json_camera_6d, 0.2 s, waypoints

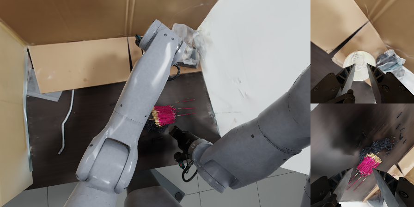R 75 109 660, -39 -26 88, -66 -59 -46, 49. L -11 -174 661, -14 -11 98, 56 -83 -2, 29. Camera 713, 21 -11 -97
{"right": {"position": [0.075, 0.109, 0.660], "rotation": [-0.640, 0.766, -0.058, -0.662, -0.589, -0.463], "gripper": 0.049}, "left": {"position": [-0.011, -0.174, 0.661], "rotation": [-0.815, -0.550, -0.180, 0.562, -0.827, -0.017], "gripper": 0.029}}

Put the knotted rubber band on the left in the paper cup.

{"right": {"position": [0.075, 0.109, 0.660], "rotation": [-0.640, 0.766, -0.059, -0.662, -0.589, -0.463], "gripper": 0.050}, "left": {"position": [-0.015, -0.175, 0.668], "rotation": [-0.828, -0.547, -0.120, 0.549, -0.836, 0.019], "gripper": 0.000}}
